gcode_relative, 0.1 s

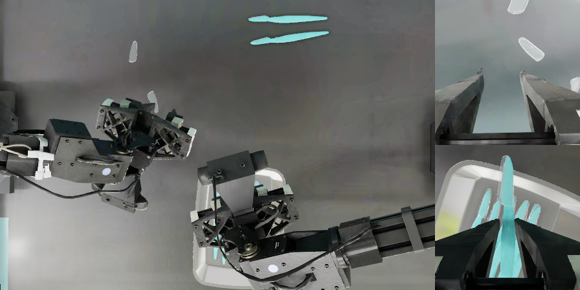R -82 -27 110, 33 10 -94, 28 -96 0, 9. L 55 107 52, 38 -15 -91, 32 95 -2, 32. Camera -12 -9 870, 1 2 -100, 1 -100 -2

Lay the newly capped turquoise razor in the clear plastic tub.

T1 G91 G1 X-5.7 Y0.4 Z-1.0 A0.2 B-0.2 C-4.1 S0.0
T2 G91 G1 X1.2 Y1.6 Z-1.0 A0.1 B0.0 C3.1 S36.8
